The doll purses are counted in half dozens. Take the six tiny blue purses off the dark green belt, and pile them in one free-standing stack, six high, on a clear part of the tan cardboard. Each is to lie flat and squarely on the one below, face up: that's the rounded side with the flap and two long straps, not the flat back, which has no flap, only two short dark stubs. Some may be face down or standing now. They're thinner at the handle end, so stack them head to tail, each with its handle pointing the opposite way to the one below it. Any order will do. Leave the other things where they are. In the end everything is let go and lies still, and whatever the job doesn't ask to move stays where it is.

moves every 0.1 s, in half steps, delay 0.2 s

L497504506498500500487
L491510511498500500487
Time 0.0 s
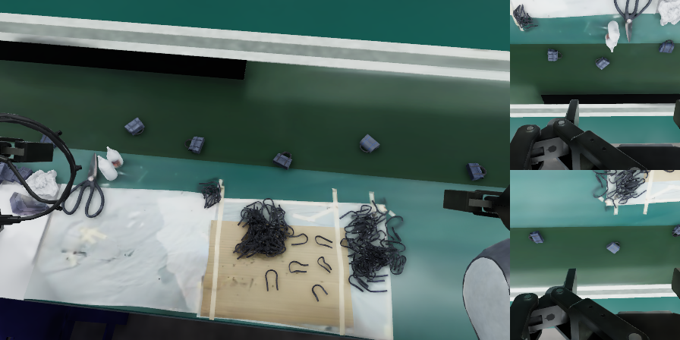C562 R590648316502589546400498510088e563602169 L412643336504587550400499510089e410602185

L475530532492502501487
L458546554488502503500
L437572586484504505500
L419588611481506508500
L405600631477506508500
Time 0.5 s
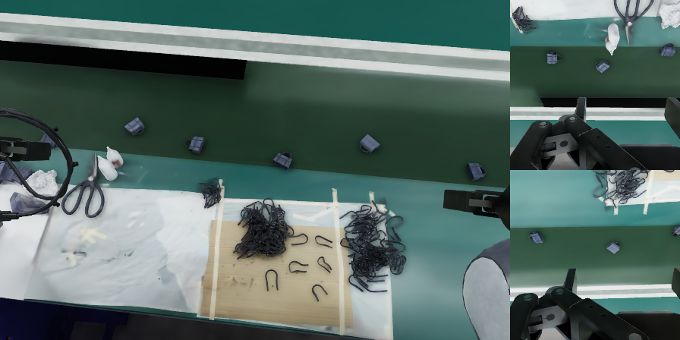C562 R590648316502589546400498510088e563602169 L408648340506588547401501510076e409596192

L396606643473506510500
L396608651473506510500
L401608655473508510500
L403608655475508510500
L405608655477508508500
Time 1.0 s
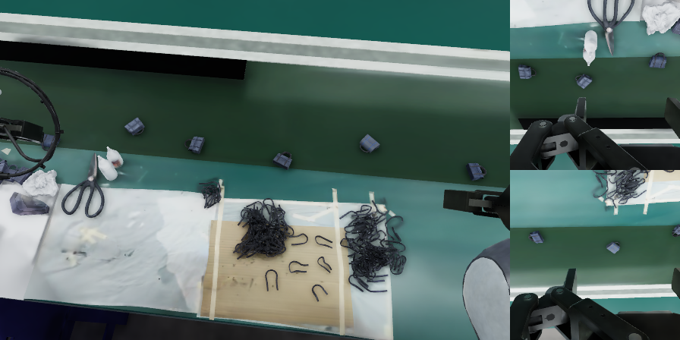C562 R590648316502589546400498510088e563602169 L389670362504594533401500513076e408580228

L404612651477508508500
L404614649477508508500
L410626642477508508500
L415636634477508508500
L427650615474508506500
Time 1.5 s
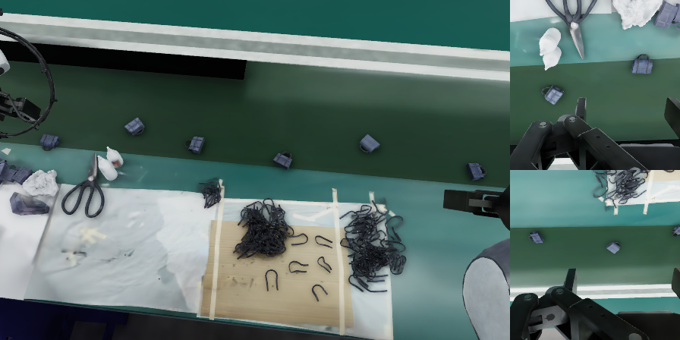C562 R590648316502589546400498510088e563602169 L375688382503598521401500516076e411579266

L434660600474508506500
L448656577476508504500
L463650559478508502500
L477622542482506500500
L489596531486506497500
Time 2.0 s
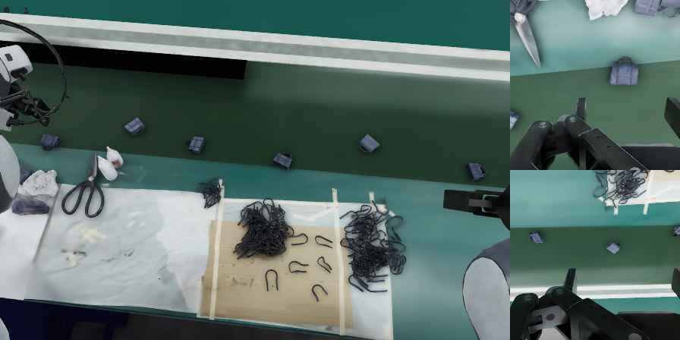C562 R590648316502589546400498510088e563602169 L363720397498600505402498520076e414596300

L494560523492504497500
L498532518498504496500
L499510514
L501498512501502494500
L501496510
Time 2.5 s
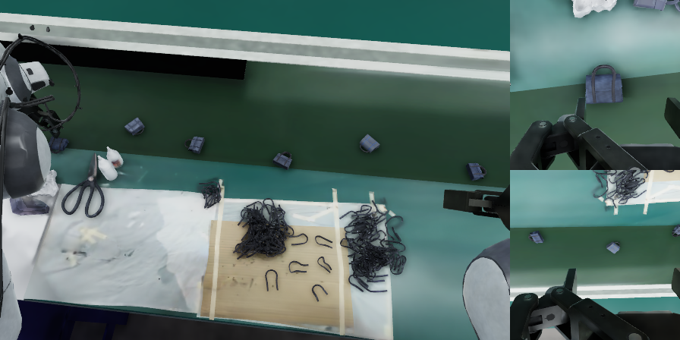C562 R590648316502589546400498510088e563602169 L362731399498600499402498521076e413605309

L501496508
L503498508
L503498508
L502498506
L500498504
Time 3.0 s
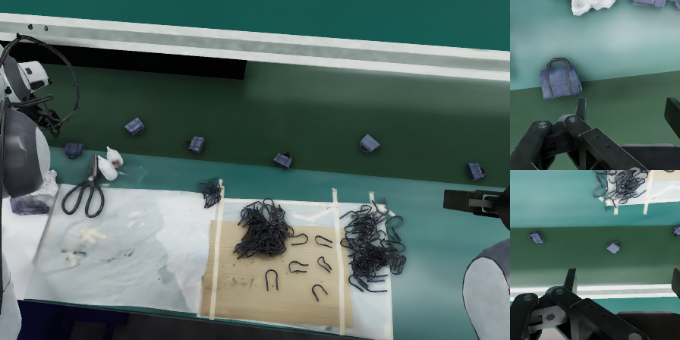C562 R590648316502589546400498510088e563602169 L362731400499600500402499522076e413606310

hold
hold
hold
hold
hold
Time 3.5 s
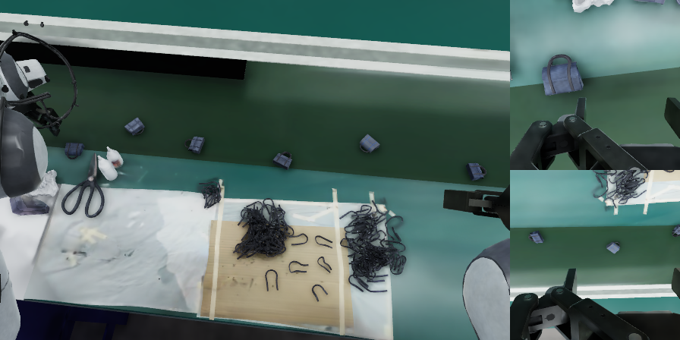C562 R590648316502589546400498510088e563602169 L362730400500600500402500522076e412606310

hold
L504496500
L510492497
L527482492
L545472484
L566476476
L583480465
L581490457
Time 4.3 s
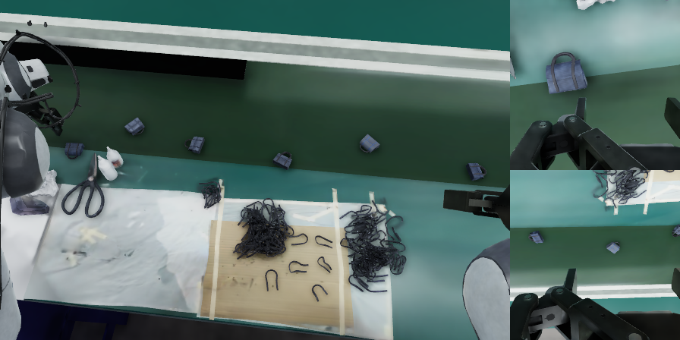C562 R590648316502589546400498510088e563602169 L367730401501600500403501524076e414605309

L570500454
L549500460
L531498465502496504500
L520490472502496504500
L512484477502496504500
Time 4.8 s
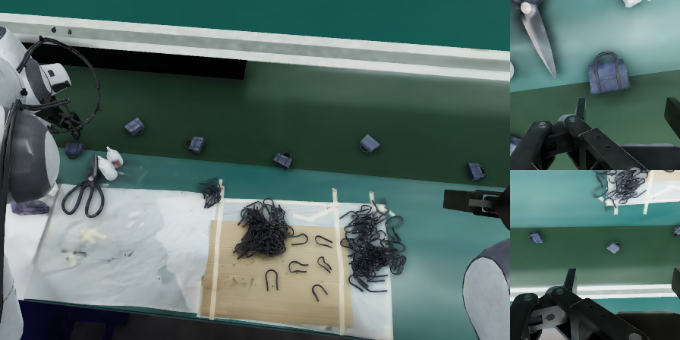C562 R590648316502589546400498510088e563602169 L377733398501600499403502524076e418603308

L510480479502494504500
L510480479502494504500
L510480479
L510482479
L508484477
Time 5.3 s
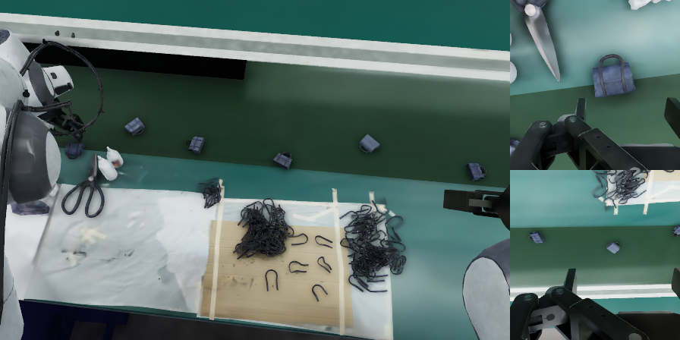C562 R590648316502589546400498510088e563602169 L377733398501600499403501523076e418602307

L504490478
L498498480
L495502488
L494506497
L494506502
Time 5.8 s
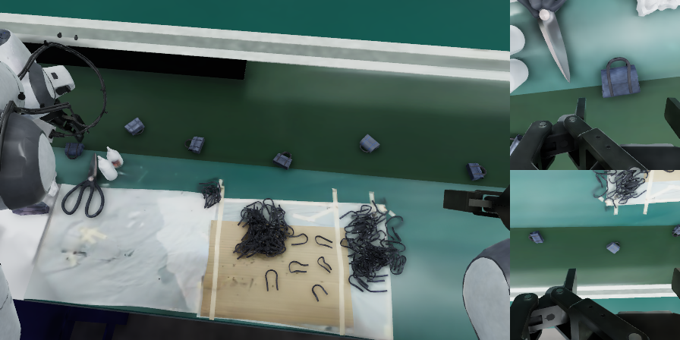C562 R590648316502589546400498510088e563602169 L379730395500600500402500521076e419599304

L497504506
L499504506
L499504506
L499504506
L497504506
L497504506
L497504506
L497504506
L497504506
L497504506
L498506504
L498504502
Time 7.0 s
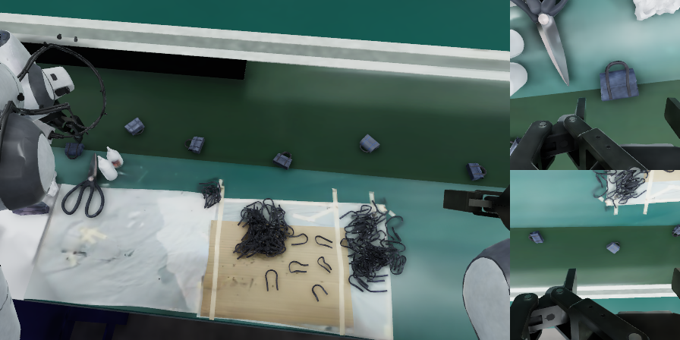C562 R590648316502589546400498510088e563602169 L379730395500600500402500522076e419599304

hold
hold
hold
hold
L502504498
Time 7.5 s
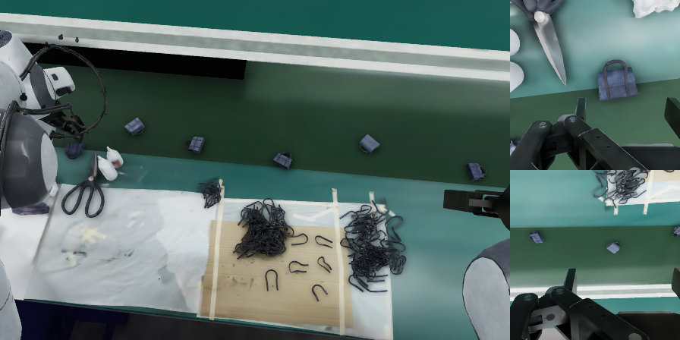C562 R590648316502589546400498510088e563602169 L378731396499600500402499521076e419601306

L502510500500496498500
L502526502500488498500
L504542504500482498500
L504552506502478498500
L505558512502476498500
L507554511504480496500
L507548513504484496500
L507534511504490496500
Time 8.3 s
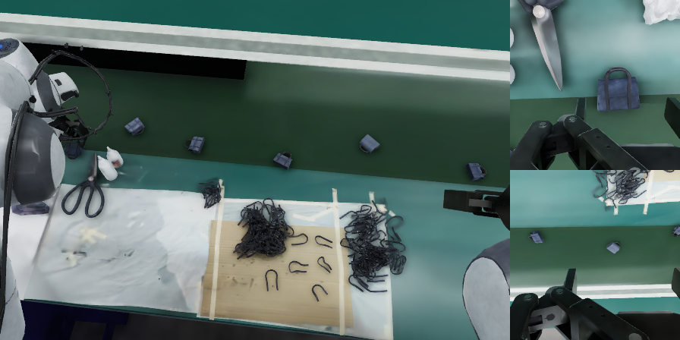C562 R590648316502589546400498510088e563602169 L378739395498600498400498509076e420604309

L507522511506492496500
L507512509506494496500
L507506509505496494500
L507502507505496494500
L507502507505498494500
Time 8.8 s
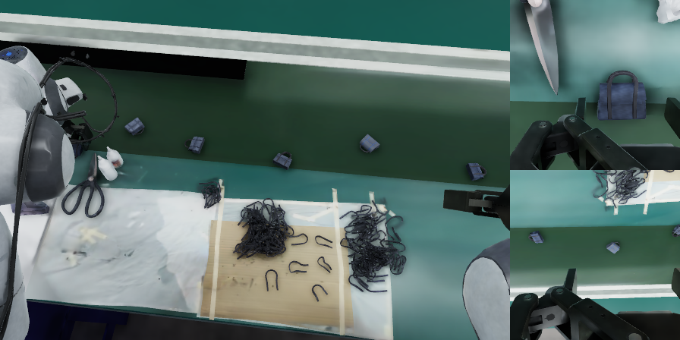C562 R590648316502589546400498510088e563602169 L378743395497600498400497506076e420607311

L507502507503498494500
L506502505
L504502504
hold
hold
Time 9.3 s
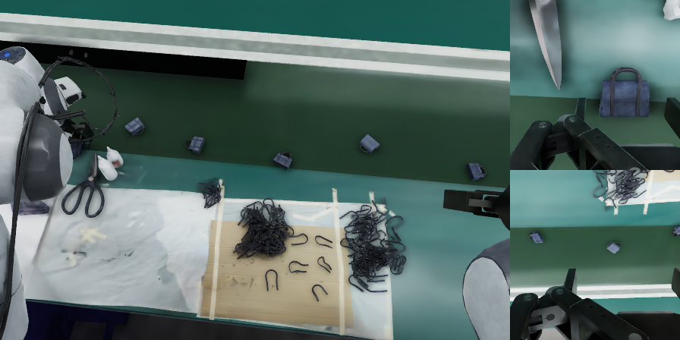C562 R590648316502589546400498510088e563602169 L378743396500600499400500504076e419607311

hold
R500500500500500500487 L500500500500502500460
R500500500500500500487 L500500500500500500460
R500500500500500500487 L500500500500500500460
L500500498500500500460
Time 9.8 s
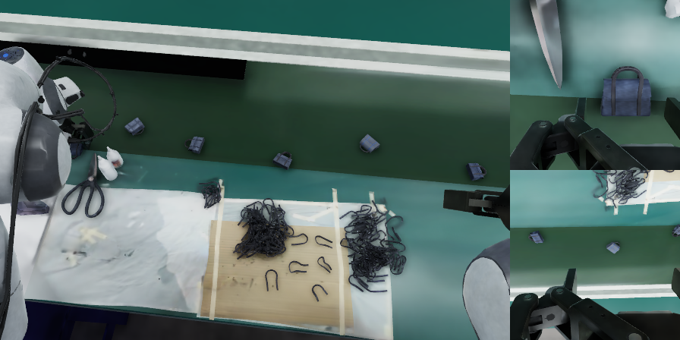C562 R590648316502589546400498510077e563602169 L379743396500600500400500505058e419607311

L500500498500500500460
L500500498500500500460
R504504506498502502500 L500492498500500500460
R509510511498506502500 L500482498500500500460
R529528532495516508500 L500448498
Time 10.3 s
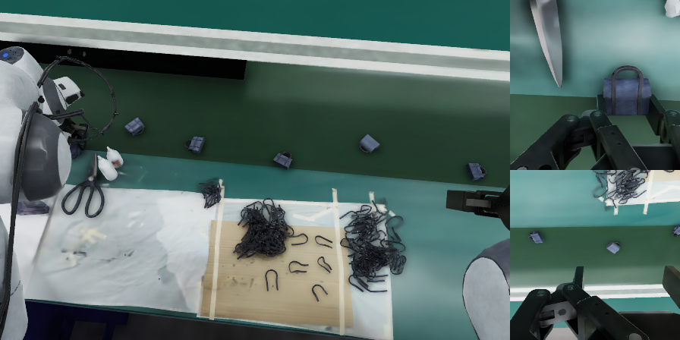C562 R590648316502589546400498510075e563601170 L379743396500600500400500505041e419607311

R548544550491526513500 L500414498
R577568580486538519500 L507364487
R597586602482546522500 L516324475
R611596621478552524500 L546308446
R618602635476554524500 L571308420
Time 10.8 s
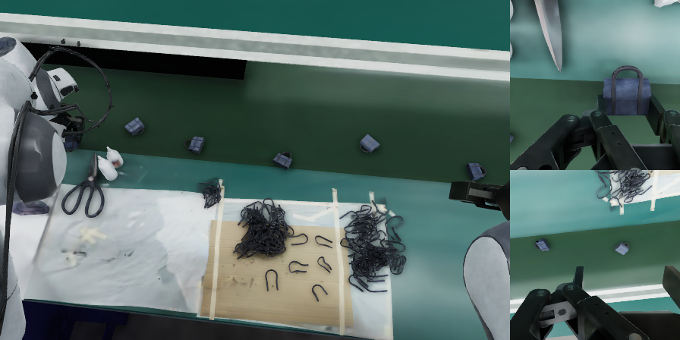C562 R597656322503591542403492524075e565593182 L378731399501600502400501506041e419601305

R622606640476556524500 L607344385
R624606642476556522500 L631380360
R624608642478556520500 L647424341
R624606642477556518500 L654456332
R620610638479556516500 L654476330498500500490
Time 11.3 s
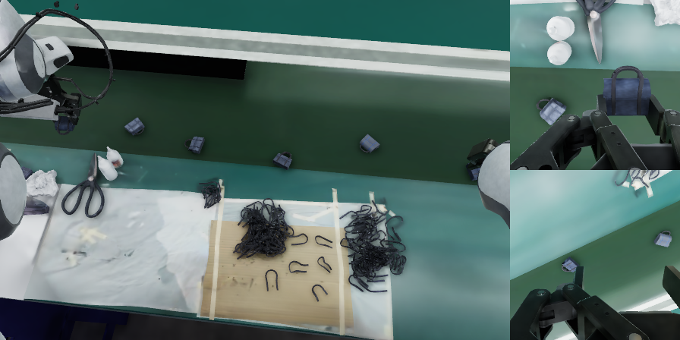C562 R617675343502596529418485555075e572577220 L394704389500600501400500507041e420585285

R618614635479558514500 L653486335
R607628623481558512500 L653490339
R598640614481558512500 L651490343
R582654595479558512500 L649488345
R571660582479558510500 L646488349
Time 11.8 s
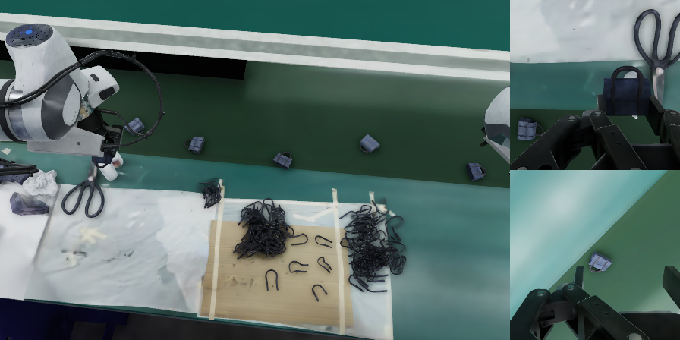C562 R636697363502599516443488582075e582582259 L423702363500600498400500507041e417577263

R553656562481556508500 L642488351504500502490
R538648549481554508500 L640488352
R525622534484546505500 L636490354
R516596525488538505500 L634490356506500501490
R509558517492526503500 L634494356
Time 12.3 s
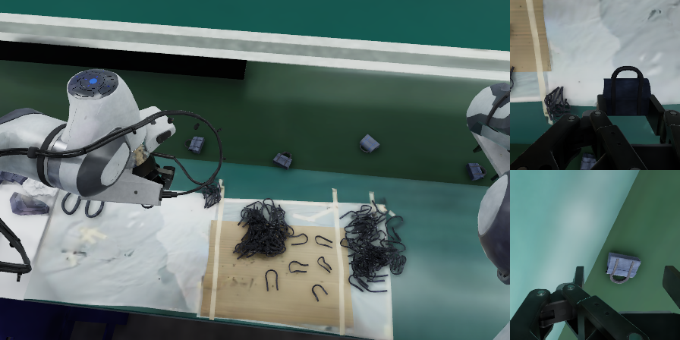C562 R645727372501600503474497596075e588598284 L453702339500600498400500508041e414575247

R505530512496516502500 L636496358
R503508510498510502500 L635516360
R501496508498508502500 L631532366504498498490
R501492506498506502500 L612572382
R499494506 L596606398
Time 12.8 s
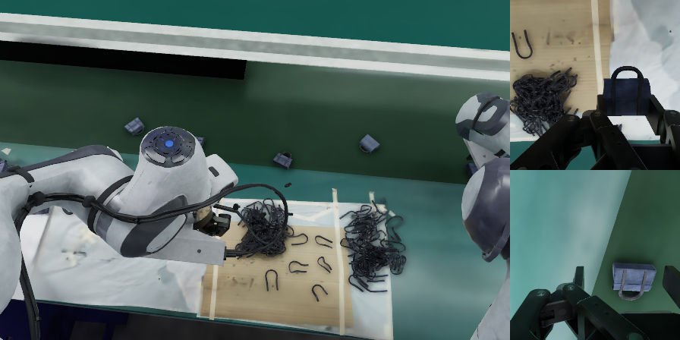C562 R646736374501600500482500598075e590605291 L480703315500600500401500510041e415575242

R498496504 L566636426
R498496504 L546654448496496504490
R500498504 L526642470494496504490
L513624483496498504490
L505584492
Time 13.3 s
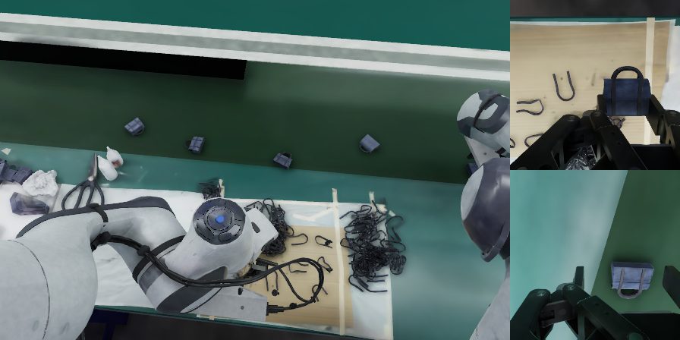C562 R646734374500600499484501599075e590606291 L494725301502600500401502510041e428576251

R502504500 L504552498
L502522502
L500506502
hold
L496500502
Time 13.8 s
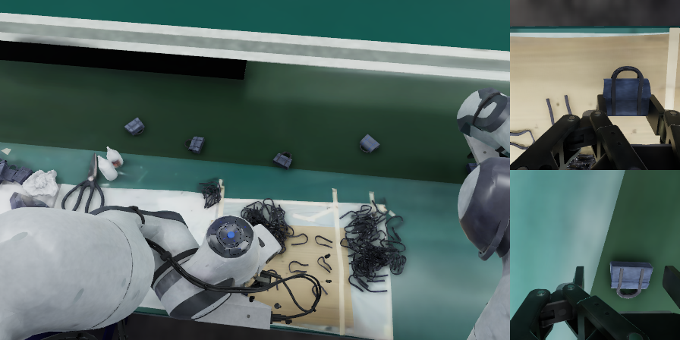C562 R646735374500600499485501599075e590606292 L495734300501600499401501511041e438578261

L494500501
L494500501
L496500500
L496500498
L496500498
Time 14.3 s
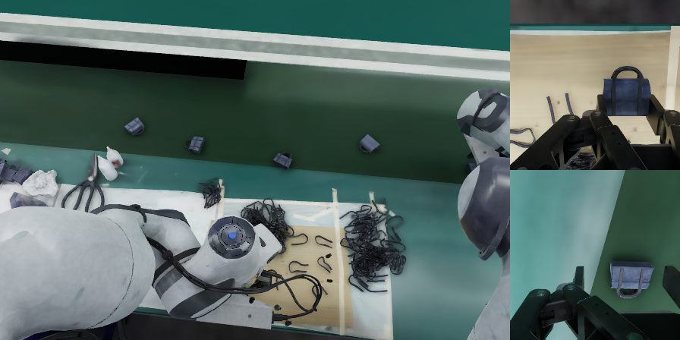C562 R646735375500600499485501599075e590606292 L495734301500600500401500510041e438578261

L496500498
L498500496
L498500496
L498500496
L498500496
L498500496
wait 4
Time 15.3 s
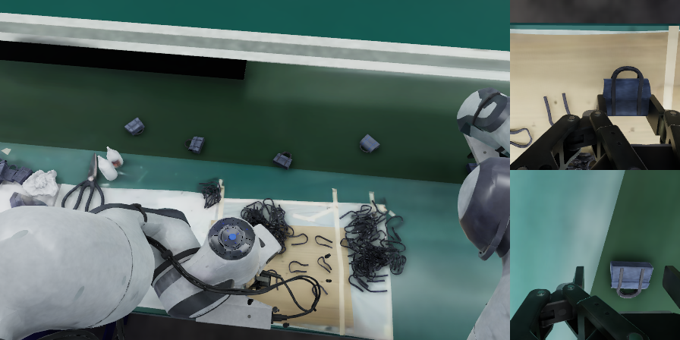C562 R646735375500600499485501599075e590606292 L494734300500600500400500510041e438578261

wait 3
R503500508 L500504500
R507502513502502500500 L500508500
R512516521502504500500 L500520498
R516534527500506500500 L502532498
R516548525500508500500 L502540498
R514560521500508500500 L504544498
R509556517 L504540500
R507546517 L506532501
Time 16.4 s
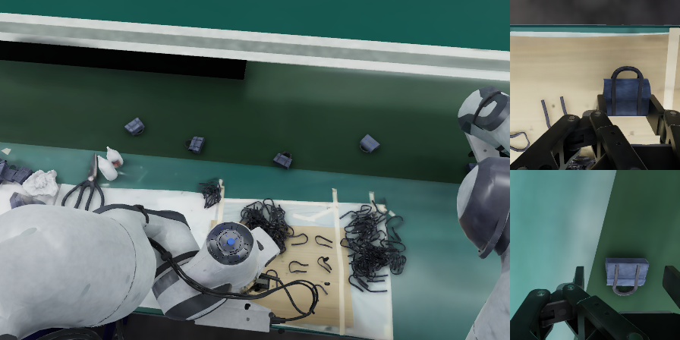C562 R648737376500600499487500599075e590608293 L494737300500600501400500510041e439579262

R506530518 L508522503
R504520518 L508516503
R504514518 L510512505
R503512516 L510510505
R503514514 L510510505
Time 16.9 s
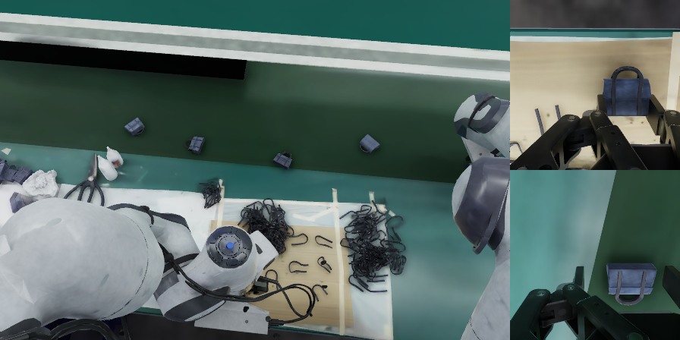C562 R648741377500600499488501599075e591612295 L493740299500600501400500510041e442580265

R503514512 L508510503
R503512508 L504508504
R502508506 L502504502
R502502504
hold
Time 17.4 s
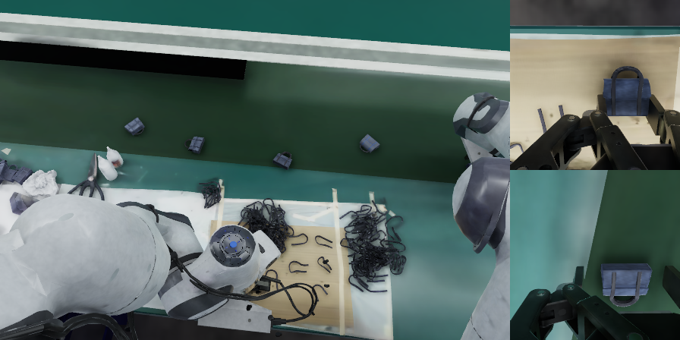C562 R648743378500600500489500599075e592613296 L495741300500600500400500510041e443581266

R500496500 L498496500
R498496498 L498496500
R498498496 L498496500
R498498496 L498496500
R498498496 L498496500
R498498496 L498496500
R498498496 L498496500
R498498496 L498496500
R498498496 L498496500
R498498496 L498496500
R498498496 L498496498
R498498496 L498496498
R498498496 L498496498
R498498496 L498496498
R498498496 L498496498
R498498496498498500460 L498496498500500500535
R498496496498498500460 L498496498500500500535
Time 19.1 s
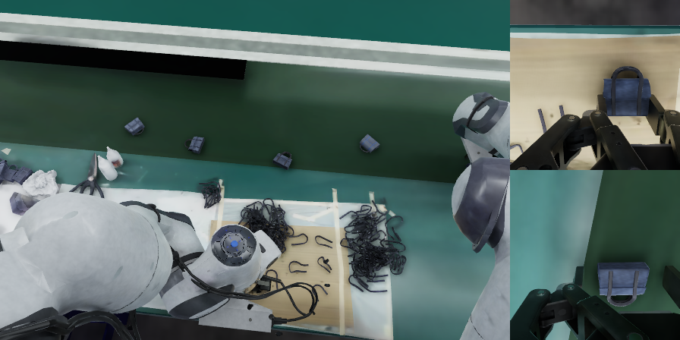C562 R649743379500600500489500599075e592614296 L495741300500600500400500510041e444582267

R498496496498498500460 L496496498500500500535
R498496496498498500460 L496498498500500500527
R498496498500498500460 L496500498500500500513
R500496498500498500460
R500488498500498500460 L498492500
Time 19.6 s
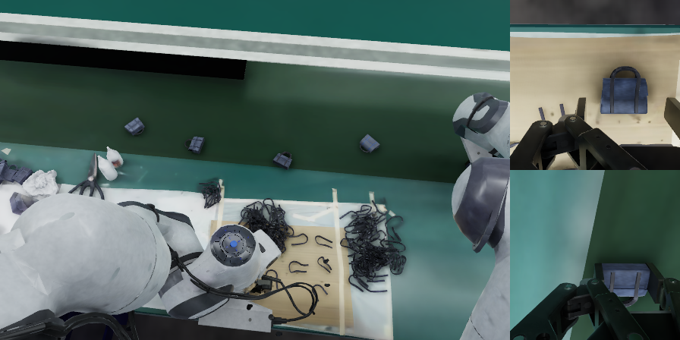C562 R649743379500600500489500599042e592613296 L495741300500600500400500510076e443581266

R500480498500498500460 L500482500
R500446498500498500460 L500448500
R500414496 L500418498
R493370491 L493372507
R487336483 L485338515
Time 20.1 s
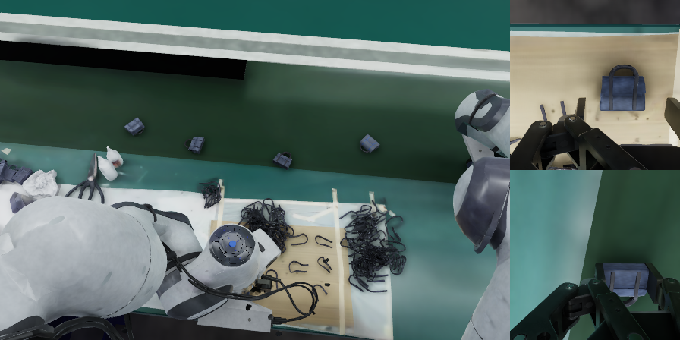C562 R648736380498600501489499599041e590608293 L495735300500600501400500509076e436579259

R457326464498494496490 L464326545498496500500
R425330446498490496490 L446326569498492498500
R385366425498480496490 L427360605498486496500
R358400410498474496490 L416396628498480496500
R341444397498468496490 L410440646496476496500
